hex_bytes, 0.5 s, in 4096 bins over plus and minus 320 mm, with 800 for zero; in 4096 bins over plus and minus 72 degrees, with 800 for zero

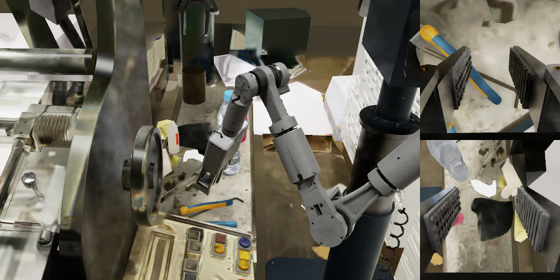R -38 366 1081, -5 88 -47, -99 0 11, 49. L 4 631 784, -19 93 32, 54 -17 83, 34. Camera 699, 0 55 84, 100 0 0

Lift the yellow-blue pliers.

80080080080080080059B7707D97D998776E5168F1
